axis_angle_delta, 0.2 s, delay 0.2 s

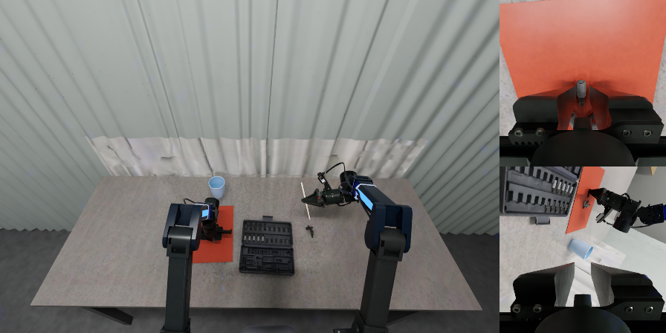R 458 -174 227, 17 87 -46, -30 49 82, 21. L 402 214 18, -1 0 -100, 7 100 0, 16. Camera -56 67 1016, 67 -2 -74, -3 -100 0

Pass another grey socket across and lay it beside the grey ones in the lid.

right position: 0.0 0.0 0.0; gripper: 2.2
left position: 0.0 0.0 0.0; rotation: -0.33 -0.94 -0.01 0.1; gripper: 0.0
